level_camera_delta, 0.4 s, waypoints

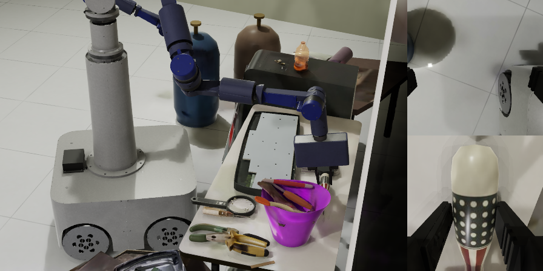R 356 1071 1457, 18 98 -3, 97 -18 -18, 29. L -71 1304 2609, 31 95 2, 10 -1 -99, 82. Base. Head -56 50. Camera 1105, 0 53 85, 100 0 0

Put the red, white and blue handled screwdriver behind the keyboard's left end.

R509445536500500500471 L500500500 B500500500
